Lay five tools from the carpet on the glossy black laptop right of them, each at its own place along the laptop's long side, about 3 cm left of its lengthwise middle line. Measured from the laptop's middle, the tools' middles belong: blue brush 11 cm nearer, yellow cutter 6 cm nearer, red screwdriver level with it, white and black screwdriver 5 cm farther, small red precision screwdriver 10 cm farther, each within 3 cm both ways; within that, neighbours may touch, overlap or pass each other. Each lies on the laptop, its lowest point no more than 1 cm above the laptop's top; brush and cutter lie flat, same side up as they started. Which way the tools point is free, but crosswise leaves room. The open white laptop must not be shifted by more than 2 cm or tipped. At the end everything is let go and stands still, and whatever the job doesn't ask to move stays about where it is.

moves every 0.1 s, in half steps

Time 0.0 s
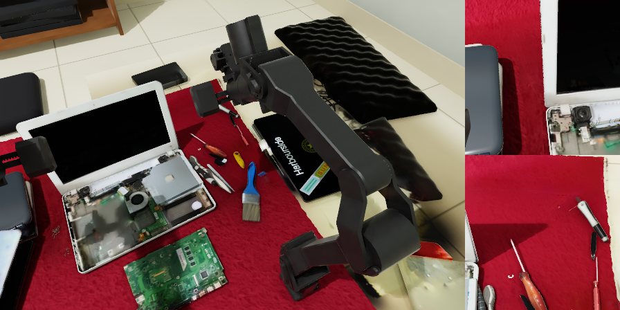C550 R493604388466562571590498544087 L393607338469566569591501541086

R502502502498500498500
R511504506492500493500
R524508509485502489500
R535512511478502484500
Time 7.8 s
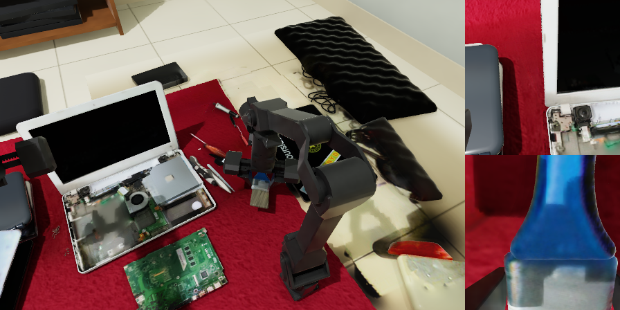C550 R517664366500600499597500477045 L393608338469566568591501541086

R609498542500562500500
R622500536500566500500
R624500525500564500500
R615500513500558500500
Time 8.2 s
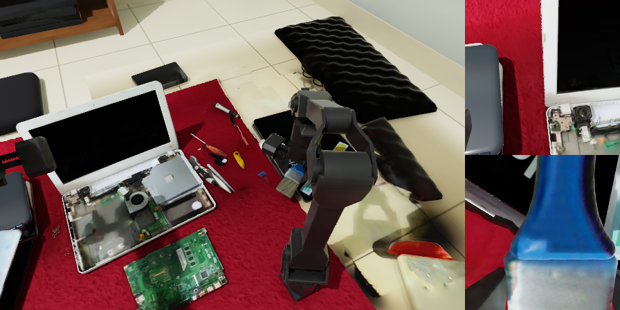C550 R540664372500600499578500438045 L393608338469566568591501541086

R592500501500546500500
R557500498500528500500
R522500499500510500500
hold
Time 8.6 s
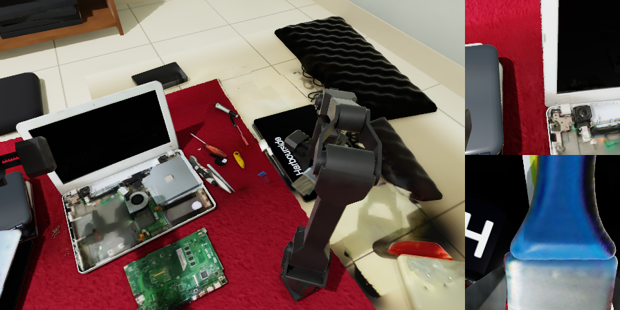C550 R550664372500600499566500425045 L393608338469566568591501541086

hold
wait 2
R500514500
R500524500
R500530500
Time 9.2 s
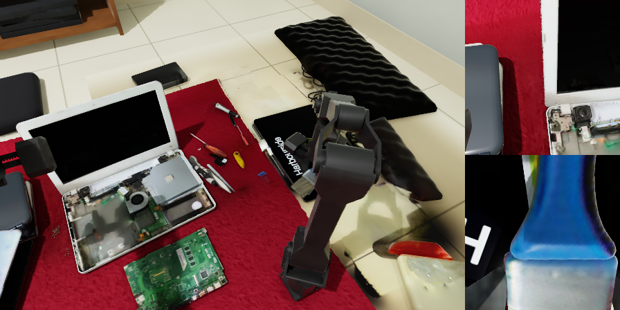C550 R550667372500600499566500425045 L393608338469566568591501541086

R500528500
R500516498
R500512498
R500512500
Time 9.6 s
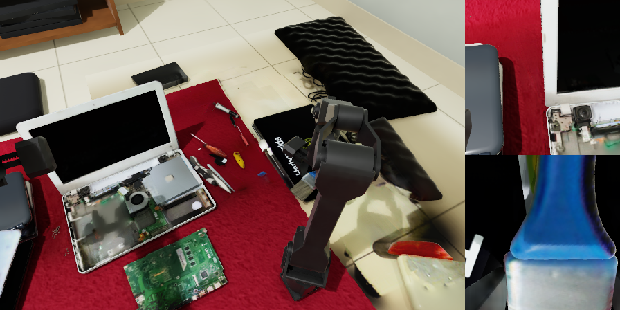C550 R550671372500600499566500425045 L393608338469566568591501541086

R500510502
R500506500
R500502500500500500518
R500500498498500500518
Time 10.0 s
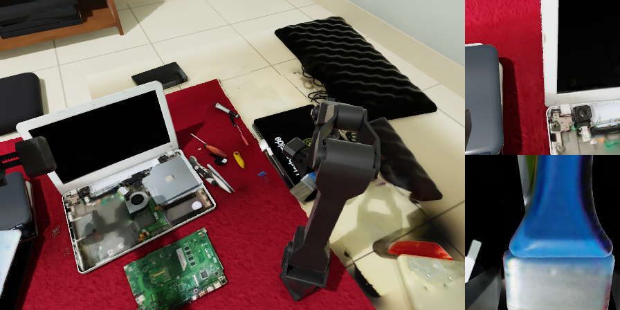C550 R550672372500600499566500425058 L393608338469566568591501541086

R500498500500500500511
R500496500
R500486498
R500474498
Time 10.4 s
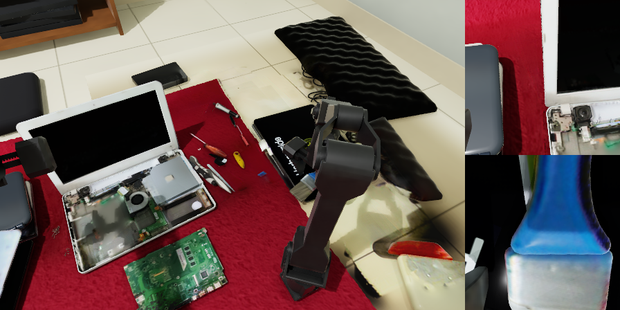C550 R550670372500600499566500425063 L393608338469566568591501541086

R500468502
R500470500
R500472500500500500495
R500474500500500500495
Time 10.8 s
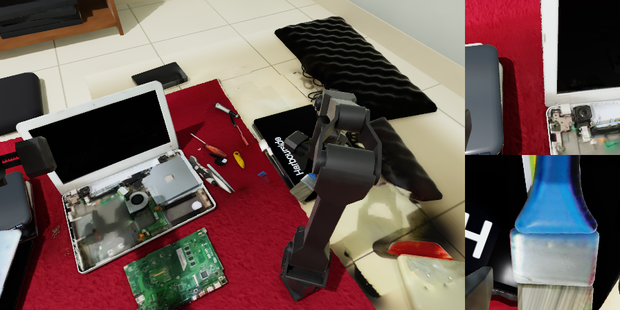C550 R550664372500600499566500425057 L393608338469566568591501541086

R500484500500500500490
R500494502500500500490
R500500502500500500490
R500500502500500500494
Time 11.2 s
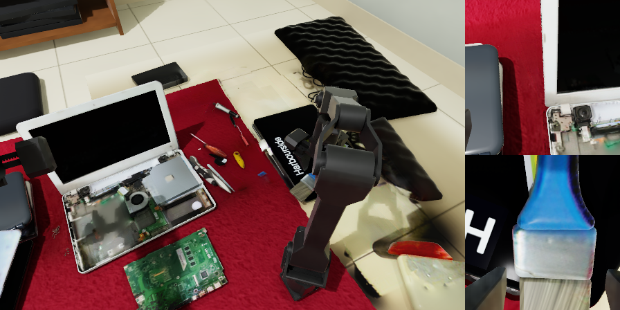C550 R550663372500600499566500425040 L393608338469566568591501541086

R500500500500500500490
hold
hold
hold
R493498508500492500500
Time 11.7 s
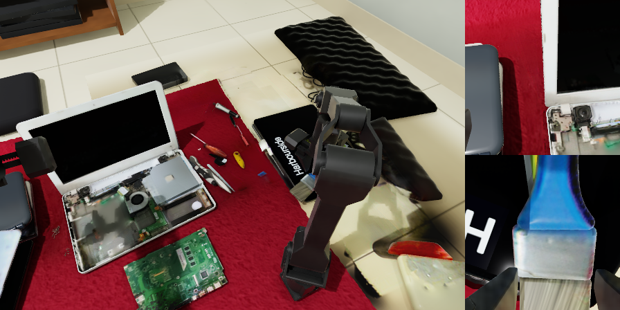C550 R550663373500600499567500426036 L393608338469566568591501541086

R472492530500472500500
R441484561500444500500
R408482579500420500500
R379484585502406498500
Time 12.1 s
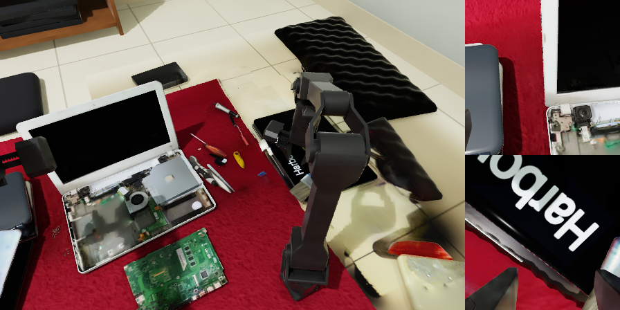C550 R536660385500600499591500460036 L393608338469566568591501541086

R357488577502398498500
R348490563500400500500
R355494541500410500500
R381498525500430500500
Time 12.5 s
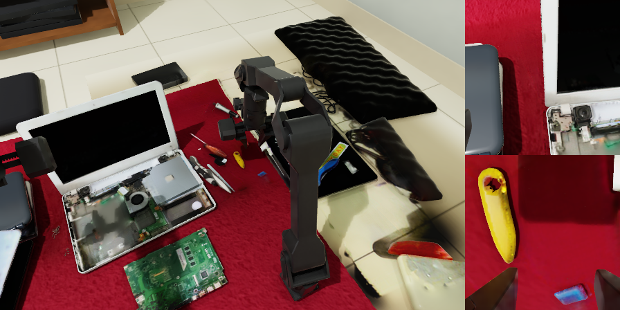C550 R508659396500600499597500524036 L393608338469566568591501541086

R422500510500456500500
R470500504500482500500
R496500501
hold
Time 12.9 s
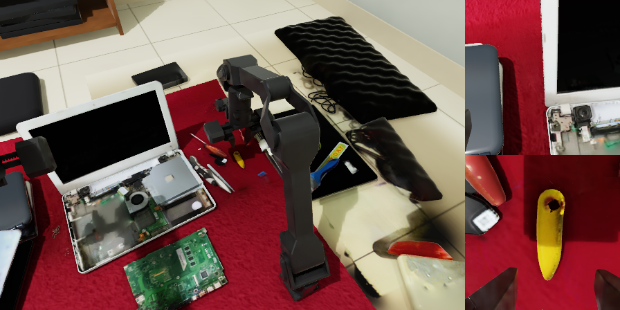C550 R501660397500600499593500537036 L393608338469566568591501541086

hold
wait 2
R500512500
R500524498
R500530498
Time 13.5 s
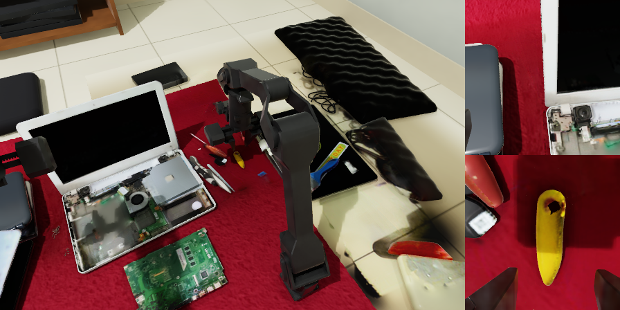C550 R501662397500600499593500537036 L393608338469566568591501541086

R500530498
R500530498
R500530498
R500526498
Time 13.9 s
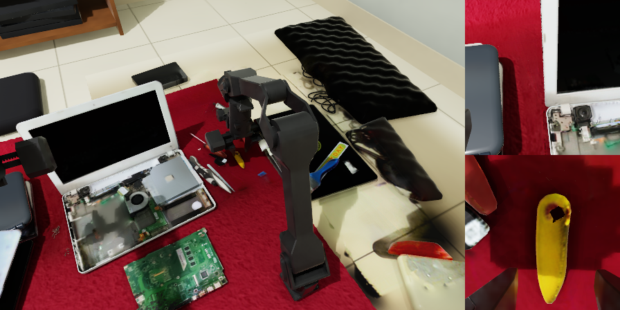C550 R501668396500600499593500537036 L393608338469566568591501541086

R500526498
R500528500
R498530502
R500518500
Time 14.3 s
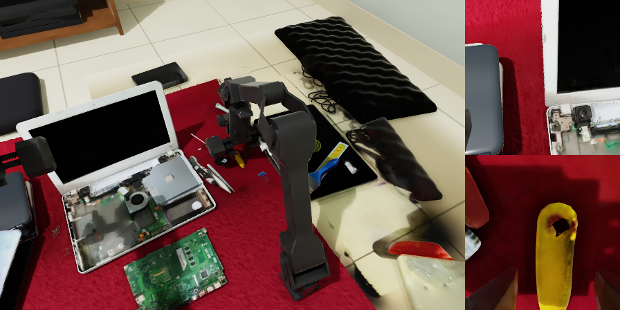C550 R501674396500600499593500537036 L392608338468566568591501541086

R500514500
R500514500
R500510500500500500495
R500506500500500500495
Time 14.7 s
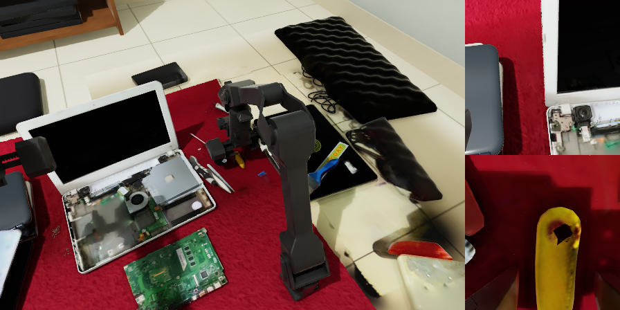C550 R501676396500600499593500537031 L392608338468566568591501541086

R500502500500500500490
R500500500500500500490
R500502498500500500495
R500502500500500500492
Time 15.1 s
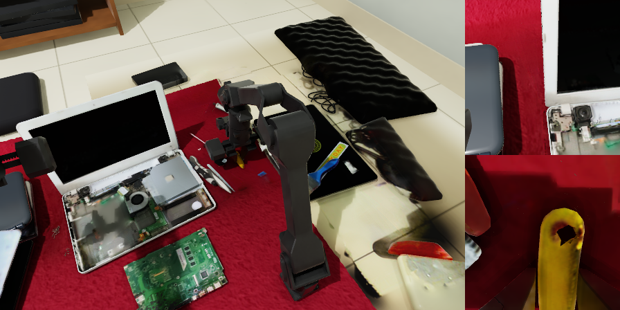C550 R501676396500600499593501537017 L392608338468566568591501541086

R500502498500500500490
R500500500500500500493
R500488498500500500494
R500476500500500500495
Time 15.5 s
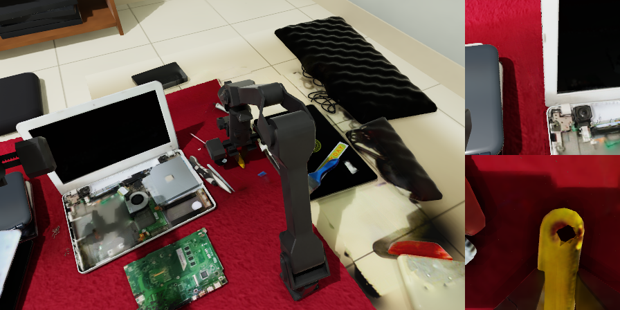C550 R501675396500600499593500537011 L392608338468566568591501541086

R500470500500500500495
R498466500502500500505
R498466502
R500468500
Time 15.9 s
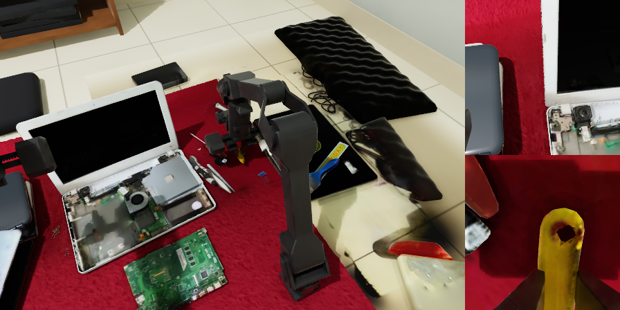C550 R501669396500600499593500537011 L392608338468566568591501541086

R502468500
R500474498
R500486500
R500494502
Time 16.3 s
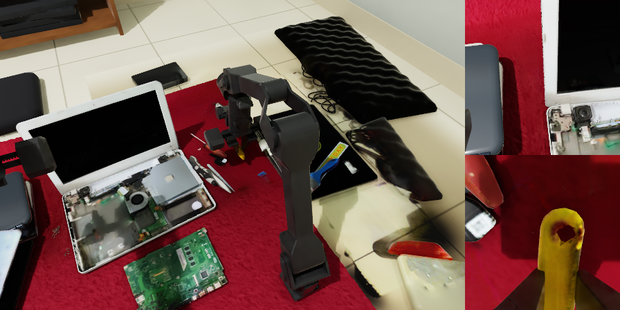C550 R501665396500600499593500537011 L392608338468566568591501541086

R500496500
hold
R511498502500508500500
R545498511500530500500
R589498516500556500500
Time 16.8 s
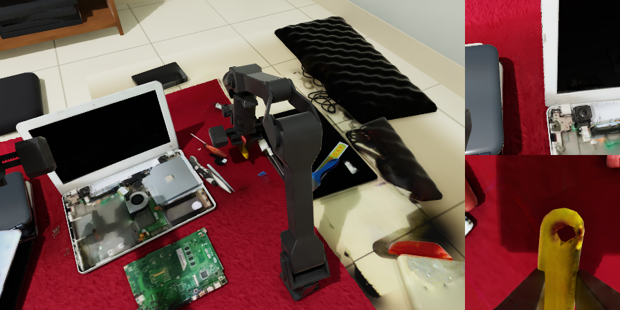C550 R507665397500600499597500524011 L392608338468566568591501541086

R628498514500580502500
R650498503500594502500
R658498491500602502500
R651500480500600502500
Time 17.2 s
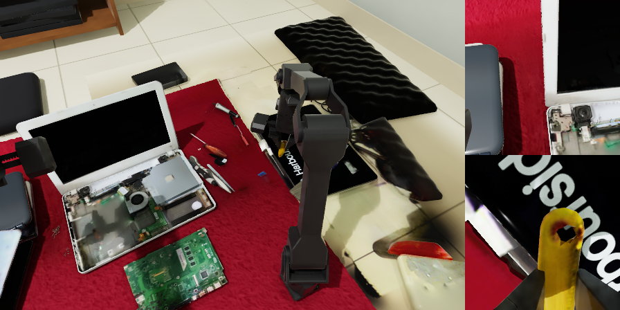C550 R537665397500600499592500460011 L392608338468566568591501541086

R633500470500590502500
R602500470500572500500
R559498481500544500500
R523498491500518500500
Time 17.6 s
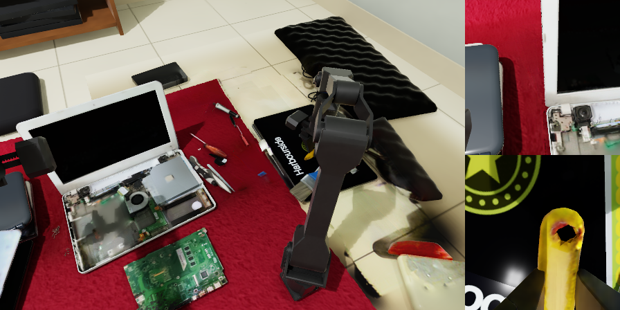C550 R554665393500600499566499425011 L392608338468566568591501541086

R504498497
hold
hold
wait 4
R500512502
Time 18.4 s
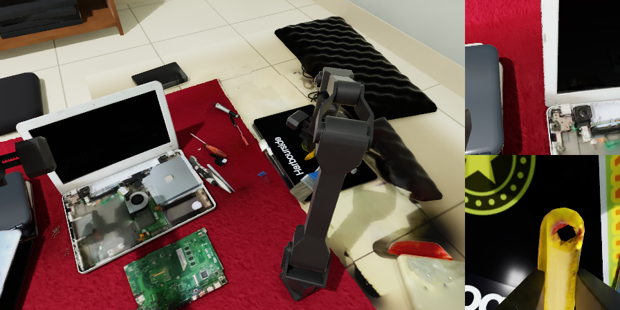C550 R554665392500600499566499425011 L392608338468566568591501541086

R500524502
R500528500
R500528500
R500518500
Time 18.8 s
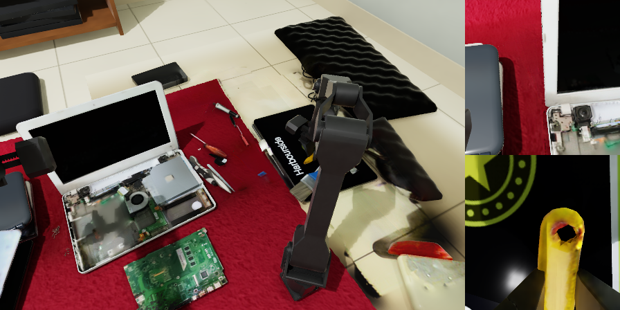C550 R554670393500600499566500425011 L392608338468566568591501541086

R500512500
R500512500
R500510500
R500508500
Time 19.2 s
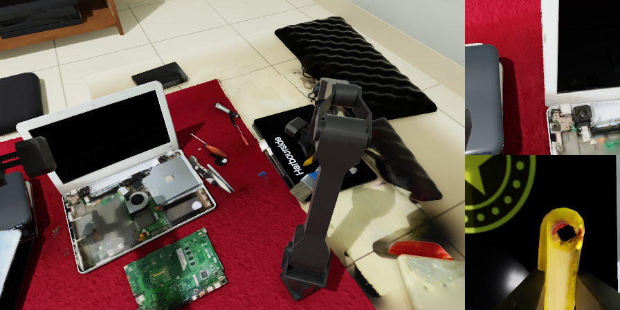C550 R554672392500600499566499425011 L392608338468566568591501541086

R500504500500500500522
R500502500500500500522
R500498500500500500513
R500496498
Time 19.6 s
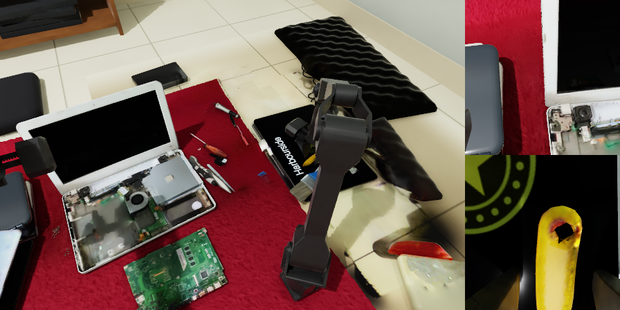C550 R554672392500600499566499425034 L392608338468566568591501541086

R500484500
R500474500
R500470500
R500472500
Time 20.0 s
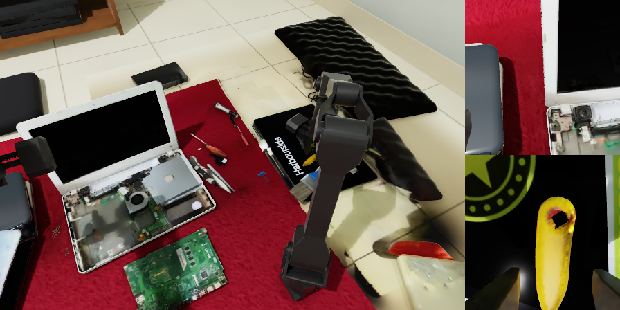C550 R554667392500600499566499425033 L392608338468566568591501541086

R500472502500500500495
R500474500500500500495
R500484500
R500496500
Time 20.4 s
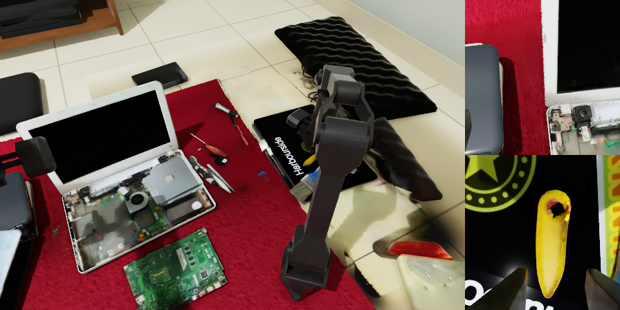C550 R554663392500600499566499425027 L392608338468566568591501541086

hold
hold
R495500507500494500500
R478496523500478500500
R456490544502458500500
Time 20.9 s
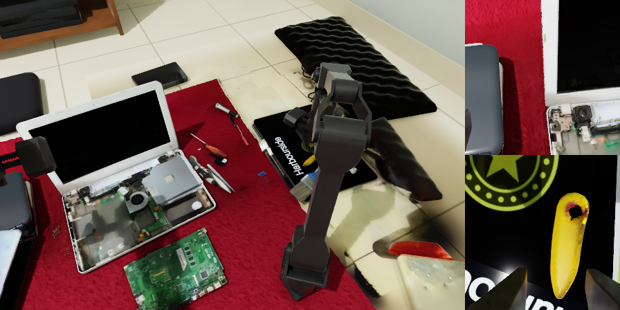C550 R552663396500600499573500431027 L392608338468566568591501541086

R431488560504438499500
R410486570504426499500
R392486570504418497500
R381488564504414497500
